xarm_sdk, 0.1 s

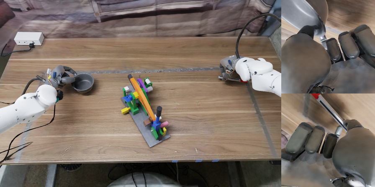R 707 -395 34, -3 -17 -98, -97 23 -2, 7, tips -36 -153 232, -37 -171 232, -14 -141 137, 7 -140 130, 21 -146 122. L 710 308 58, 30 -57 -76, 74 64 -20, 0, tips -51 164 213, -53 172 213, -25 149 131, -6 151 126, 10 156 118. Camera 37 28 877, 57 -1 -82, -3 -100 0
right.set_servo_cartesian([706.7, -394.9, 33.6, -179.1, -9.9, -103.6])
right.set_gripper_position(66)
right.move_thumb(-36.5, -153.2, 231.5)
right.move_index(-36.6, -170.5, 231.9)
right.move_middle(-13.6, -141.1, 136.8)
right.move_ring(7.0, -139.8, 130.2)
right.move_little(20.8, -146.3, 122.0)
left.set_servo_cartesian([709.6, 308.2, 57.8, -165.6, 37.9, 140.0])
left.set_gripper_position(3)
left.move_thumb(-51.3, 164.4, 212.7)
left.move_index(-53.1, 172.0, 213.0)
left.move_middle(-24.9, 149.4, 130.6)
left.move_ring(-5.8, 150.9, 125.7)
left.move_little(10.2, 155.9, 118.1)

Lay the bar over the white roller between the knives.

right.set_gripper_position(0)
right.move_thumb(-36.5, -153.1, 231.5)
right.move_middle(-13.6, -141.1, 136.7)
right.move_ring(7.0, -139.8, 130.1)
right.move_little(20.8, -146.2, 122.1)
left.set_servo_cartesian([713.8, 271.2, 58.8, -165.6, 37.9, 136.0])
left.set_gripper_position(0)
left.move_thumb(-51.6, 163.8, 213.0)
left.move_index(-53.3, 172.6, 213.3)
